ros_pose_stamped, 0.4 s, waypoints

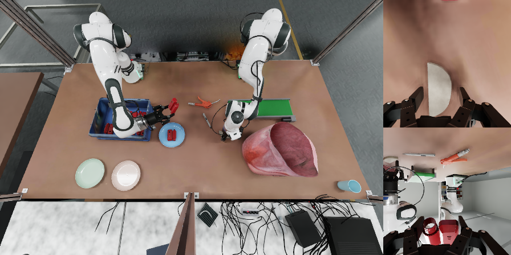R 447 -123 232, -51 85 -14, -86 -52 -1, 65. L 554 260 11, 0 1 -100, 92 -40 0, 68. Camera 869 24 1056, -34 -1 -94, 0 100 -2
right_pose: {position: {x: 0.4475, y: -0.1231, z: 0.2318}, orientation: {x: -0.659, y: 0.370, z: 0.569, w: 0.325}}
right_gripper: {position: 0.0655}
left_pose: {position: {x: 0.5544, y: 0.2598, z: 0.0108}, orientation: {x: -0.835, y: -0.550, z: -0.003, w: 0.001}}
left_gripper: {position: 0.0679}

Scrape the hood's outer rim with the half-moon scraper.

right_pose: {position: {x: 0.4473, y: -0.1233, z: 0.2319}, orientation: {x: -0.660, y: 0.370, z: 0.568, w: 0.324}}
right_gripper: {position: 0.0254}
left_pose: {position: {x: 0.5527, y: 0.2601, z: 0.0133}, orientation: {x: -0.836, y: -0.549, z: -0.002, w: 0.001}}
left_gripper: {position: 0.0677}
